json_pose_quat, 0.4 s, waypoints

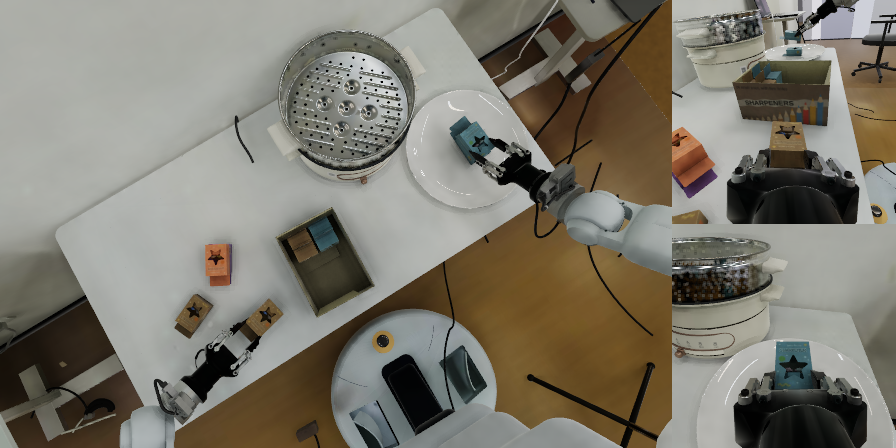R 497 -407 113, 83 9 -55, 14 -99 5, 46. L 411 267 63, 25 -83 -49, -97 -21 -14, 45. Camera 406 39 1059, 11 -6 -99, -52 -86 -1
{"right": {"position": [0.497, -0.407, 0.113], "rotation": [0.010, -0.877, -0.072, -0.475], "gripper": 0.046}, "left": {"position": [0.411, 0.267, 0.063], "rotation": [0.267, 0.649, -0.570, 0.428], "gripper": 0.045}}

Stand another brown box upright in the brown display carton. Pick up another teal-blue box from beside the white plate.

{"right": {"position": [0.442, -0.334, 0.148], "rotation": [0.020, -0.756, -0.259, -0.601], "gripper": 0.043}, "left": {"position": [0.430, 0.223, 0.184], "rotation": [0.117, 0.473, -0.810, 0.327], "gripper": 0.042}}
